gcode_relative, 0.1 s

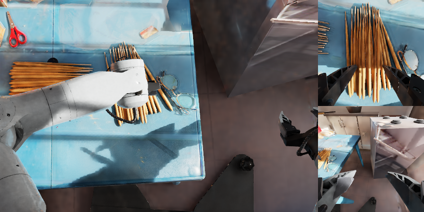R 356 -303 158, 78 22 -59, 25 -97 -3, 79. L 418 131 21, 20 5 -98, 24 -97 0, 66. Camera 97 30 1099, 26 2 -97, 8 -100 0

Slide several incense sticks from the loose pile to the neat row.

T2 G91 G1 X0.0 Y0.0 Z0.0 A0.0 B0.0 C0.0 S57.4
